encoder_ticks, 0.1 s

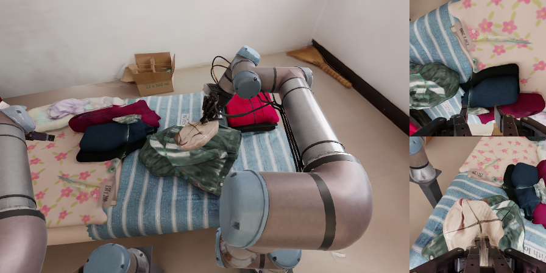R joints 83 -92 97 -86 -60 60, 466 -65 296, -7 50 -86, 94 32 11, 9. L joints 122 -99 103 -108 -121 48, 403 521 338, 44 -34 -83, 36 92 -18, 45. Camera -107 -31 901, 63 -4 -78, -8 -100 -2
2987,997,3152,1074,1361,2735,9,3440,923,3225,823,673,2592,45

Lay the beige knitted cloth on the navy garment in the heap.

3136,1061,3137,856,1382,3026,0,3440,923,3225,823,673,2592,45
